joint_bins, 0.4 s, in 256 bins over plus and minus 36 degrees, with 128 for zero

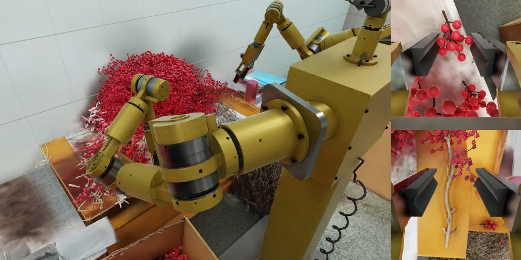R joints -34 54 72 -93 37 117 24, 592 -365 131, 38 0 -93, 8 -100 3, 45. L joints 29 68 -38 -95 -65 114 42, 405 292 20, -3 -6 -100, -90 43 0, 37. Camera -253 667 767, 61 -52 -60, -65 -76 0

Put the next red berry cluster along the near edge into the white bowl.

128 128 128 128 128 128 128 128 103 144 123 140 114 146 117 0
